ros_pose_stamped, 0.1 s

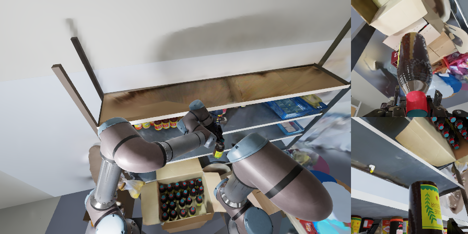R 414 -326 108, 52 66 -55, -78 62 0, 87. L 435 -268 179, -31 -56 -77, 88 -48 -1, 29. Camera -92 26 992, 68 -1 -73, -4 -100 -2
right_pose: {position: {x: 0.4141, y: -0.3260, z: 0.1075}, orientation: {x: -0.383, y: 0.792, z: 0.208, w: 0.428}}
right_gripper: {position: 0.0871}
left_pose: {position: {x: 0.4345, y: -0.2683, z: 0.1792}, orientation: {x: 0.807, y: 0.482, z: -0.295, w: 0.173}}
left_gripper: {position: 0.0288}

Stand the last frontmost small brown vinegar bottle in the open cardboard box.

right_pose: {position: {x: 0.4330, y: -0.3716, z: 0.1074}, orientation: {x: -0.382, y: 0.792, z: 0.209, w: 0.428}}
right_gripper: {position: 0.0876}
left_pose: {position: {x: 0.3943, y: -0.2250, z: 0.1019}, orientation: {x: 0.819, y: 0.459, z: -0.299, w: 0.167}}
left_gripper: {position: 0.0000}
